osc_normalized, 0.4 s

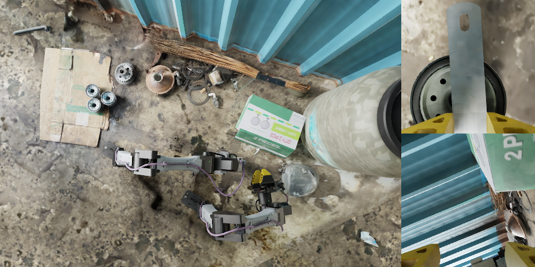R 287 -354 195, 78 61 -14, -31 19 -93, 45. L 252 -226 83, 22 -40 -89, -87 -49 0, 21. Camera 244 -76 1467, 4 2 -100, 52 -85 0

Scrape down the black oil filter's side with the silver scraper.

[-0.005, 0.045, -0.006, 0.001, 0.006, 0.003, 0.04, -0.005, 0.027, 0.307, 0.013, 0.066, 0.013, 1.00]
